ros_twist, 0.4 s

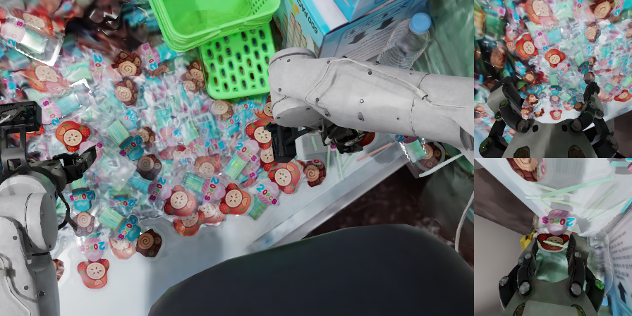R 366 -265 88, -22 -46 -86, 97 -17 -15, 58. L 454 246 166, 55 -9 -83, -15 -99 0, 120. Camera 181 8 1123, 19 -5 -98, -27 -96 0

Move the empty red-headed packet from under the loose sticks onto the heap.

right_twist: {linear: {x: -0.001, y: -0.001, z: 0.000}, angular: {x: 0.00, y: 0.01, z: 0.00}}
right_gripper: {position: 0.054}
left_twist: {linear: {x: 0.000, y: 0.000, z: 0.000}, angular: {x: 0.00, y: 0.00, z: 0.00}}
left_gripper: {position: 0.120}
